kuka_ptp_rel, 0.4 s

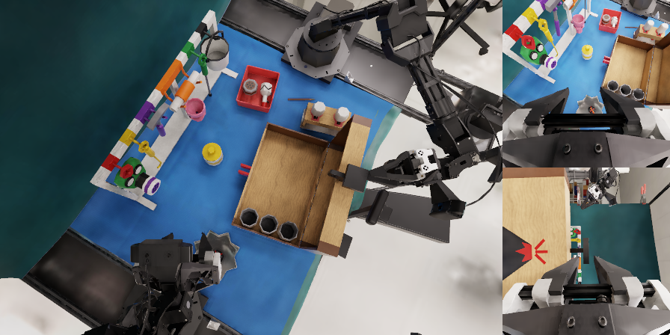R joints 57 37 -24 -86 106 12, -272 -49 293, 77 64 1, -2 0 100, 27. L joints -43 -48 41 41 79 -72, -1 254 282, 35 -61 -71, -86 -51 1, 59. Camera -118 201 891, 12 -22 -97, -87 -49 0

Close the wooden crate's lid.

R: PTP_REL {A1 -1.18, A2 -0.79, A3 1.24, A4 -0.20, A5 -1.19, A6 0.41}
R: GRIP(27.9)
L: GRIP(59.9)
